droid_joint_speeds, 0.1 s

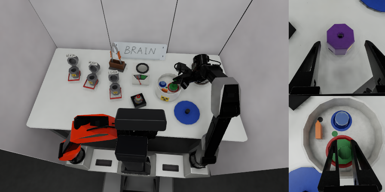R joints 5 114 -87 40 38 -57, 390 -198 138, 21 68 -71, 96 -29 0, 17. L joints -78 120 -52 -26 36 -28, 177 -79 57, 69 -50 -52, -59 -81 0, 65. Camera -125 -22 899, 48 0 -88, 3 -100 2

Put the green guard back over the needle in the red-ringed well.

[0.00, 0.01, 0.10, -0.11, 0.00, 0.00, 1.00, 0.00, 0.00, 0.00, 0.00, 0.00, 0.00, 0.36]
